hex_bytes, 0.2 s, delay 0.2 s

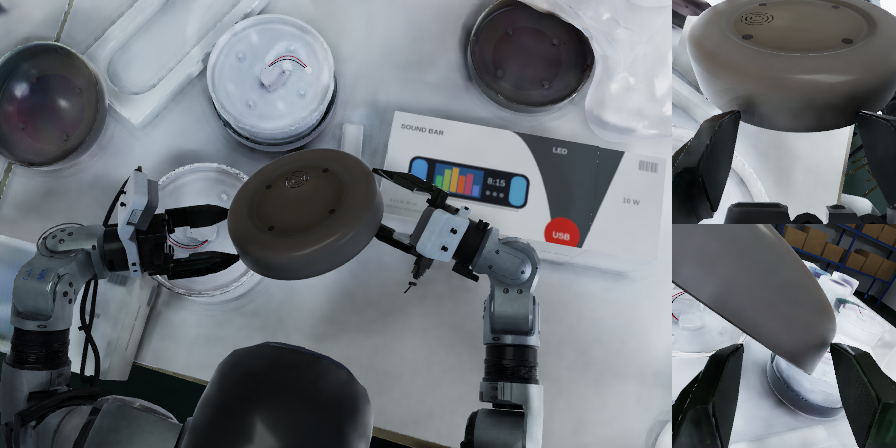R 40 790 205, -89 3 46, 43 -31 85, 47. L -122 798 159, 99 10 14, 17 -56 -81, 67. Camera 978, 0 98 21, 100 0 0

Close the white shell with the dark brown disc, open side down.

8177A68AE96175673E7087BD79F7167E36AC93032B
